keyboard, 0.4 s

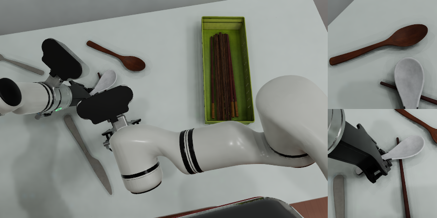R -99 748 261, -19 87 45, 92 0 39, 20. L -180 766 354, 28 86 43, 73 10 -68, 17. Camera 781, 0 92 38, 100 0 0

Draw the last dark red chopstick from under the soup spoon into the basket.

R> a4 f13 w8 i1 L> x3
